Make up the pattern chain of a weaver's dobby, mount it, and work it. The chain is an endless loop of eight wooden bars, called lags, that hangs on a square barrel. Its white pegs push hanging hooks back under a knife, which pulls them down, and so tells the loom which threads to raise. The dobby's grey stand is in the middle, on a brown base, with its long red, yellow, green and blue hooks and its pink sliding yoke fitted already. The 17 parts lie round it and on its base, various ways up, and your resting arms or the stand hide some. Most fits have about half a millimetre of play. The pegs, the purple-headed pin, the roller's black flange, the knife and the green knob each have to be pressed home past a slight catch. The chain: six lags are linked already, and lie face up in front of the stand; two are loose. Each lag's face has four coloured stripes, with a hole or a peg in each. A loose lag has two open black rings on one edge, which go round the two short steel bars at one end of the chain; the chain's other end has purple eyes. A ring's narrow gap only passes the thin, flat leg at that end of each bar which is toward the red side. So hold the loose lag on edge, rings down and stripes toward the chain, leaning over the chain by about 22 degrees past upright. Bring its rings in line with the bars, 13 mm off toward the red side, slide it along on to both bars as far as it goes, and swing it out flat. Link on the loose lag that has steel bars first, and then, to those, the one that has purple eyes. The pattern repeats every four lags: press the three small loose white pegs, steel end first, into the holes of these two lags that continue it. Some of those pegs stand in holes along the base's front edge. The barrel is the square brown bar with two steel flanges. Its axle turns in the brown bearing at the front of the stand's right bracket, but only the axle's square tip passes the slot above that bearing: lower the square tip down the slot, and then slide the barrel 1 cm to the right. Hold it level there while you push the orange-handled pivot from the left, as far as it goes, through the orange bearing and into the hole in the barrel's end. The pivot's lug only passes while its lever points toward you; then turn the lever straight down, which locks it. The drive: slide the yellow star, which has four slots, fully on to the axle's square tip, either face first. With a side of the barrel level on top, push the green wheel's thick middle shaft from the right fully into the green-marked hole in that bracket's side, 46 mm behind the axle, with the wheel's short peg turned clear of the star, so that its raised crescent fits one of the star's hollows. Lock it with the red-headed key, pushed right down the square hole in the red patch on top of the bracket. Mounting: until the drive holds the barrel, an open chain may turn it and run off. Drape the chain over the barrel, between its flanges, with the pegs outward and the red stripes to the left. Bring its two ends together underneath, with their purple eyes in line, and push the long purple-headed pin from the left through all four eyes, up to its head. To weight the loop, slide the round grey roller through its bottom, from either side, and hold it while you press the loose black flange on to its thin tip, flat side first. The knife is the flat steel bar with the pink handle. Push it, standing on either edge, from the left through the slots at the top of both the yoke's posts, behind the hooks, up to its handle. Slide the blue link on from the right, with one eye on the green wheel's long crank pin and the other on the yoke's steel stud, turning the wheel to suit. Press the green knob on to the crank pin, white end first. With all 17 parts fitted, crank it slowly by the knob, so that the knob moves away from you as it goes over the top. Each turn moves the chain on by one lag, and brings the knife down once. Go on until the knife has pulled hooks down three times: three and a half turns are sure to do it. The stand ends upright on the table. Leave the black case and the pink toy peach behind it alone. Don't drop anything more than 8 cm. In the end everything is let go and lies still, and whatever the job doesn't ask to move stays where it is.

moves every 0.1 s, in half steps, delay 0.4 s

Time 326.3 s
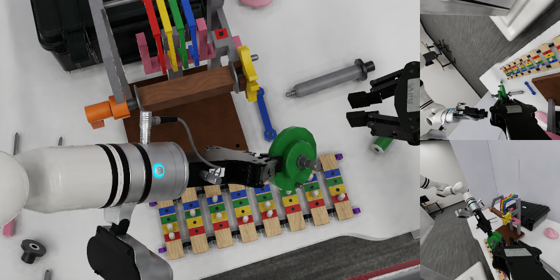C570 R539638314414550507519521596020e623598258 L519652303577559523438563547008e429595239

R488514484498484493500 L496508493510520507494
R483518481496480491500 L498506493511520505494
R489512489498488493500 L497506495505514504494
R491514489500488494500 L497504497503512503494
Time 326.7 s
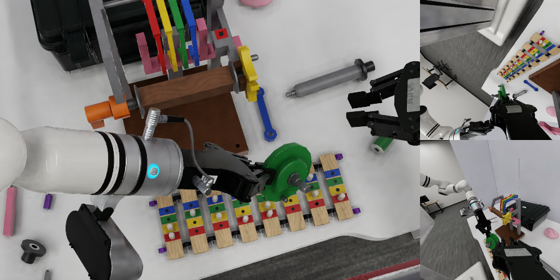C570 R538638314414550506519521596020e623598258 L517655301576564513446550567008e429593244

R490518485498484493500 L497504495506514502494
R486520482496482491500 L497506495508516502494
R486518484498484491500 L497506495505514504494
R491512489500488494500 L499502498503510503494
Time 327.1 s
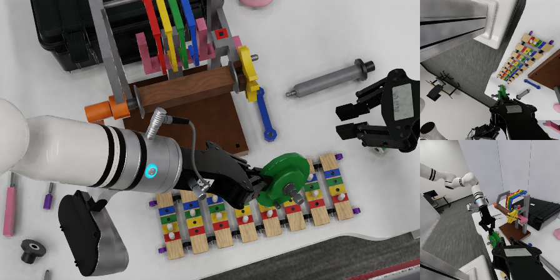C570 R536641311416554496510522597020e622597265 L517656299575566508453544577008e430592246

R492512492499488496500 L499502498504508501494
R491512489497488495500 L499504496504510501494
R489512489497488495500 L499504498504510501494
R491510489499490496500 L499502498504508501494
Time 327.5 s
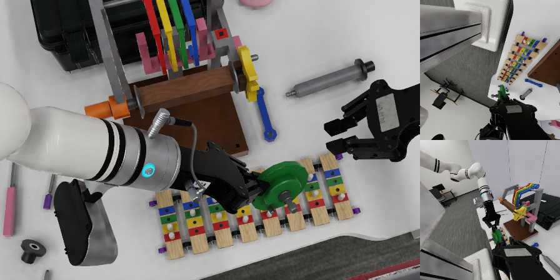C570 R533644308420558486500523597020e620596271 L516658298574567503461539583008e431591249

R493510490499490496500 L499502498504508501494
R493510490499492496500 L499502498504508501494
R492510492499492496500 L499502498502506501494
R492508492499492496500 L501500498502504501494
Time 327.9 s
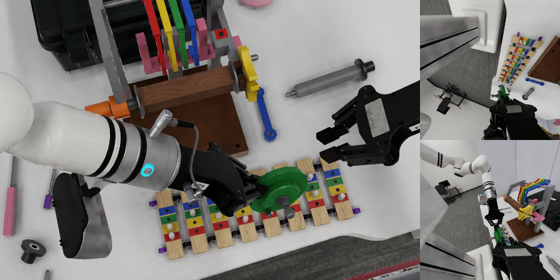C570 R532647306423561479493524597020e618596275 L516658298573568500467536587008e432591250

R495504495 L500500500
R495504495499496498500 L500500500502504501494
R495508495 L498502499501506502494
R495506495499496498500
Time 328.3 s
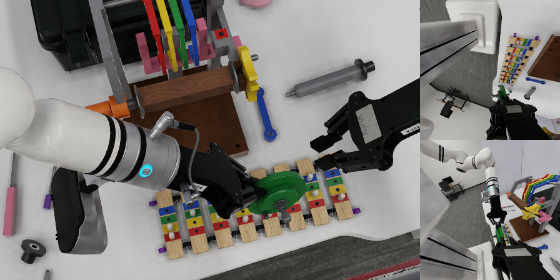C570 R531648304426563475488525596020e616595278 L515659297573569498471533590008e433590251

R495506495499496498500 L501502498502504501494
R495506495499494498500
R497506495 L499502498500504500494
R497504495499496498500 L499502498
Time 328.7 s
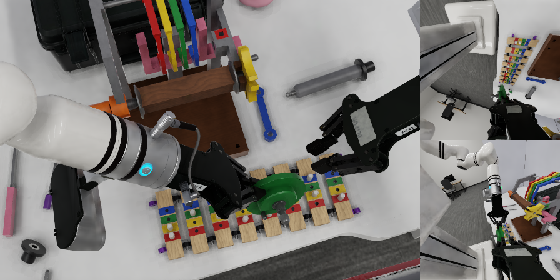C570 R530649304428564472486526596020e615595280 L515659297572569497473532591008e433590252

R496506493 L501502498500502500494
R495506495501496498500 L501500498502504501494
R495506495499496498500 L498502499
R495504495499496498500 L498502499501502502494
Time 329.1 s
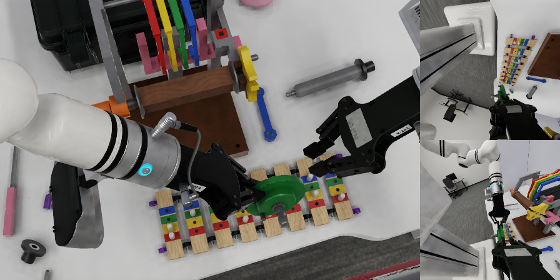C570 R529650303430564470483527595020e614595282 L515659296572570496476530592008e434590253

R495504495499494498500 L499502498501504502494
R497506495
R497504497
R499504496
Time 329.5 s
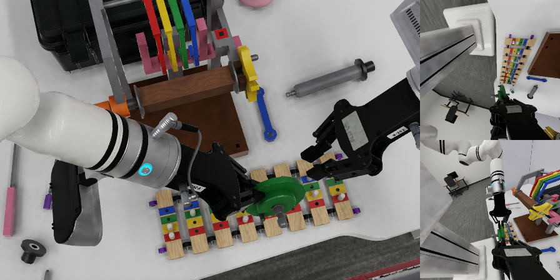C570 R529651302431565468481527594020e612595283 L515659296571570495478529593008e434590253

hold
hold
hold
R495506496
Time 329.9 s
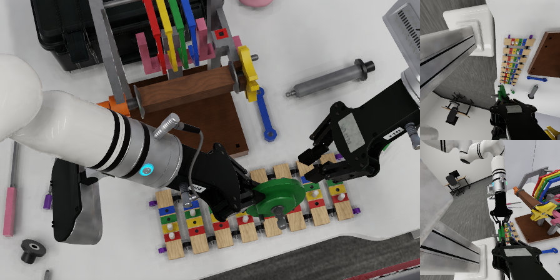C570 R528652301433566466480528594020e611595285 L515660296571571494479528594008e434589253

R491510493
R490512493
R490510493
R489508495
R491508495
R493508496
R495506496
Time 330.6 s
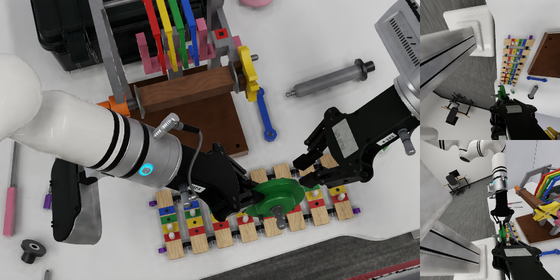C570 R527653300433566466479528594020e610596284 L515660296571571494479528594008e434589254

R495506496
R495506496
R497506497
R496506499
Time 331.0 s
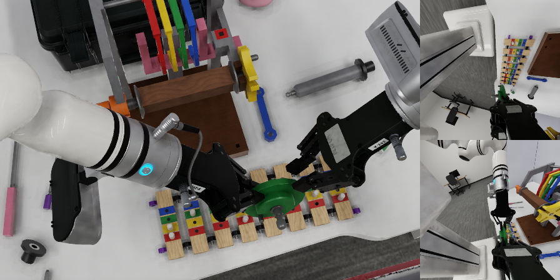C570 R525655299433566466479528594020e609597284 L515660296571571494479528594008e434589254

R496506499
R497506497500498500500
R497504497
R494504498
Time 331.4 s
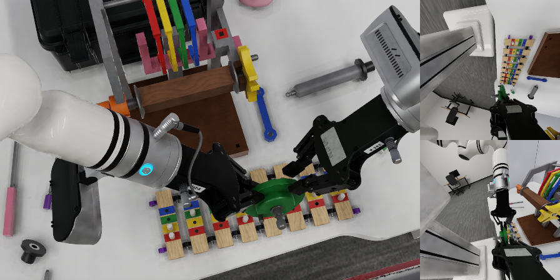C570 R524656299433566466479528594020e609597283 L515660296571571494479528594008e434589254

R494504498
R494504498
R494504498
R494504498
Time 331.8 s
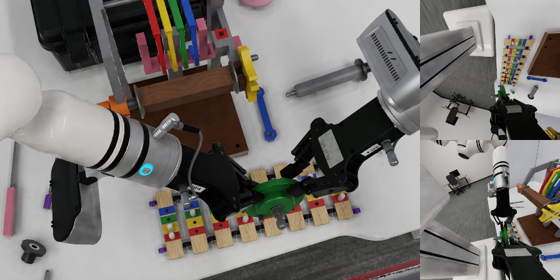C570 R524657298433566465479528594020e608597283 L515660296571571494479528594008e434589254

R496504499
hold
hold
hold
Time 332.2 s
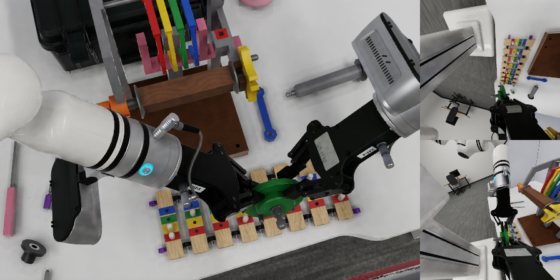C570 R523657298433566465479528594020e607598283 L515660296571571494479528594008e434589254

hold
R498500499500500500480
R500500500500500500480
R500500500500500500490
R500500500500500500493
R500500500500500500493
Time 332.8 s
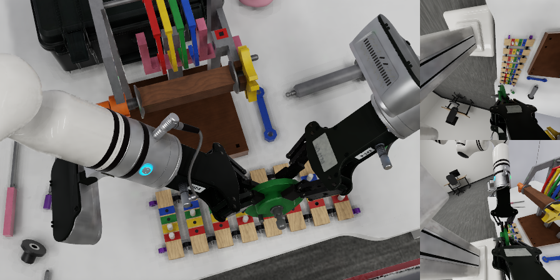C570 R522658298433566465479528594015e607598283 L515660296571571494479528594008e434589254

R500500500500500500493
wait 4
L500502500500502500514
L500502500500502500511
L500500500500500500509
hold
hold
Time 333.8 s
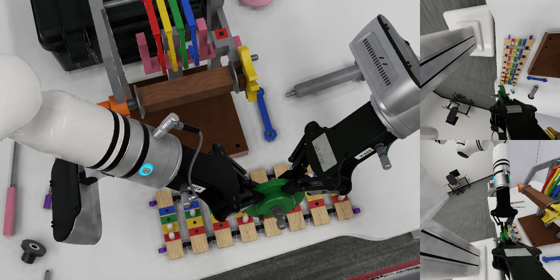C570 R522658298433566465479528594008e607598283 L515660296571571494479528594008e434589254

hold
L491492502
L483484501
L477478502
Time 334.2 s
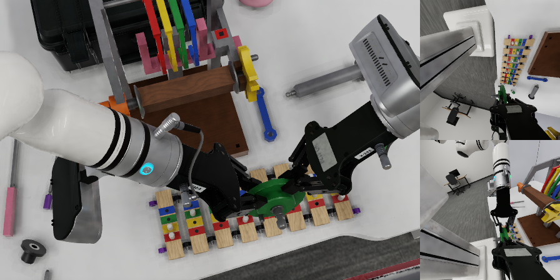C570 R522658298433566465479528594008e607598283 L515660296571571494480528594018e434589254

L477478500
L479480500
L476488497504506501505
L470494496507510504505
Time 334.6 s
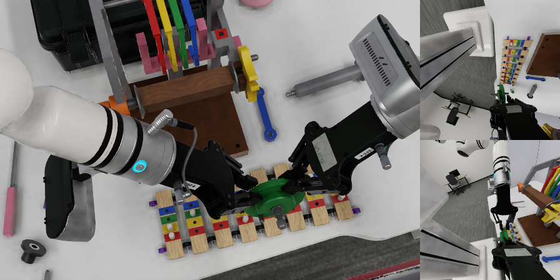C570 R522658298433566465479528594008e607598283 L513658296571571494480528594018e433588254

L468498495507510504500
L468498495507512504500
L478498496503508503500
L480504496505510504500
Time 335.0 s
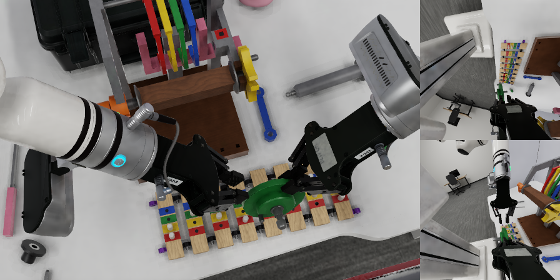C570 R522658298433566465479528594008e607598283 L508654296570571494482526595020e430586253

L479512494511516505500
L473516492512518508500
L477514492509514507500
R504496507497506495493 L477512492509514507500
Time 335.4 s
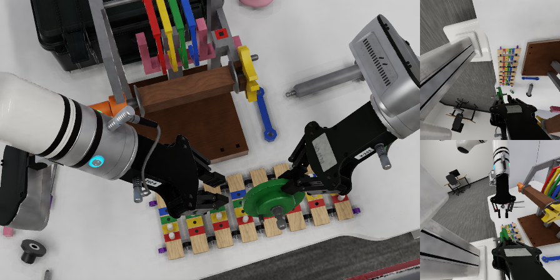C570 R522658298433566465479528594008e607598283 L503654295568573492489521597022e428584253

R508494515496510491493 L476514491510516507500
R513494520499512489493 L472516490510518509500
R510496517500508492493 L477514492507514506500
R511496520499510489493 L479514492509514507500
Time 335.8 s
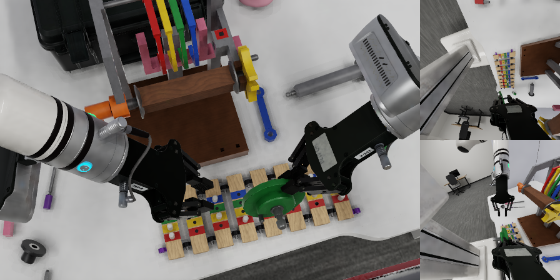C570 R522658298433566465480529594008e607598283 L499657294564576491499513599022e428584253

R514494523498514485493 L475516493510516507500
R516492525498516485493 L471516492512518508500
R512494522499512487493 L477512493509512507500
R514494523499510487493 L479512492509514507500
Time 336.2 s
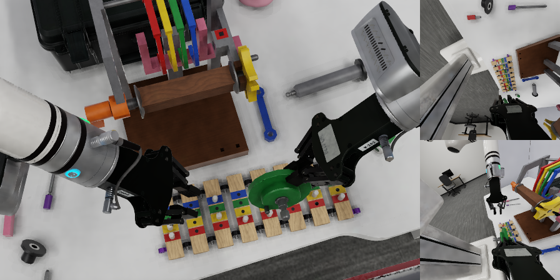C570 R524657301435569469489532594008e609597284 L495659293559580489509507599022e427583253

R514492523497512487493 L477514492509518507500
R516492525498516485493 L471518492510518507500
R512494522499512487493 L477514493507514506500
R512494522499510487493 L477514493507514506500
